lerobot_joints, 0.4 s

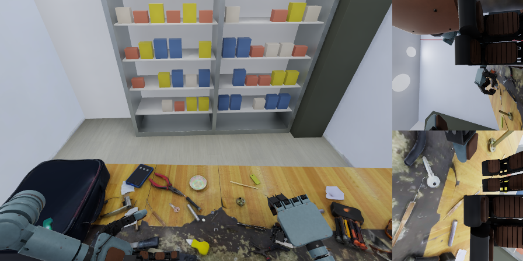R joints 116 -54 -8 112 100 82 89, 369 -264 60, 27 -10 -96, -94 20 -29, 26, tips -72 -77 104, -74 -112 111, -52 -124 110, -14 -81 61, 5 -92 52. L joints -133 -44 -25 119 -81 -57 26, 256 104 188, 22 -76 61, -39 -64 -66, 146, tips -81 47 121, -118 210 87, -92 222 82, -12 82 61, 8 92 53. Torso joints 136. Base. Camera 56 2 664, 79 0 -61, -1 -100 0
{"right_j1.pos": 116.1, "right_j2.pos": -54.4, "right_j3.pos": -8.2, "right_j4.pos": 112.0, "right_j5.pos": 100.0, "right_j6.pos": 82.4, "right_j7.pos": 89.5, "right_grip.pos": 18, "right_thumb_x.pos": -72.1, "right_thumb_y.pos": -77.0, "right_thumb_z.pos": 104.4, "right_index_x.pos": -74.2, "right_index_y.pos": -111.5, "right_index_z.pos": 111.3, "right_middle_x.pos": -52.3, "right_middle_y.pos": -124.0, "right_middle_z.pos": 110.0, "right_ring_x.pos": -14.0, "right_ring_y.pos": -81.1, "right_ring_z.pos": 60.8, "right_little_x.pos": 5.4, "right_little_y.pos": -91.7, "right_little_z.pos": 51.8, "left_j1.pos": -133.1, "left_j2.pos": -43.8, "left_j3.pos": -24.7, "left_j4.pos": 118.7, "left_j5.pos": -80.6, "left_j6.pos": -56.5, "left_j7.pos": 26.3, "left_grip.pos": 100, "left_thumb_x.pos": -81.5, "left_thumb_y.pos": 47.4, "left_thumb_z.pos": 120.6, "left_index_x.pos": -118.0, "left_index_y.pos": 210.2, "left_index_z.pos": 86.7, "left_middle_x.pos": -92.4, "left_middle_y.pos": 222.4, "left_middle_z.pos": 82.2, "left_ring_x.pos": -12.0, "left_ring_y.pos": 82.4, "left_ring_z.pos": 61.4, "left_little_x.pos": 8.4, "left_little_y.pos": 91.8, "left_little_z.pos": 53.3, "t1.pos": 136.1, "forward.pos": 0.0, "left.pos": 0.0, "turn_left.pos": 0.0}

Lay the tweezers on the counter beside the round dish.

{"right_j1.pos": 118.4, "right_j2.pos": -65.5, "right_j3.pos": -13.5, "right_j4.pos": 101.2, "right_j5.pos": 98.5, "right_j6.pos": 83.2, "right_j7.pos": 90.9, "right_grip.pos": 16, "right_thumb_x.pos": -72.0, "right_thumb_y.pos": -78.2, "right_thumb_z.pos": 103.3, "right_index_x.pos": -72.9, "right_index_y.pos": -108.5, "right_index_z.pos": 109.8, "right_middle_x.pos": -50.9, "right_middle_y.pos": -120.5, "right_middle_z.pos": 108.5, "right_ring_x.pos": -14.0, "right_ring_y.pos": -81.0, "right_ring_z.pos": 60.8, "right_little_x.pos": 5.4, "right_little_y.pos": -91.7, "right_little_z.pos": 51.8, "left_j1.pos": -133.1, "left_j2.pos": -43.8, "left_j3.pos": -24.7, "left_j4.pos": 118.7, "left_j5.pos": -80.6, "left_j6.pos": -56.5, "left_j7.pos": 26.3, "left_grip.pos": 100, "left_thumb_x.pos": -80.9, "left_thumb_y.pos": 47.0, "left_thumb_z.pos": 120.6, "left_index_x.pos": -118.0, "left_index_y.pos": 210.2, "left_index_z.pos": 86.7, "left_middle_x.pos": -92.4, "left_middle_y.pos": 222.4, "left_middle_z.pos": 82.1, "left_ring_x.pos": -12.0, "left_ring_y.pos": 82.2, "left_ring_z.pos": 61.0, "left_little_x.pos": 8.4, "left_little_y.pos": 91.7, "left_little_z.pos": 52.8, "t1.pos": 136.1, "forward.pos": 0.0, "left.pos": 0.0, "turn_left.pos": 0.0}
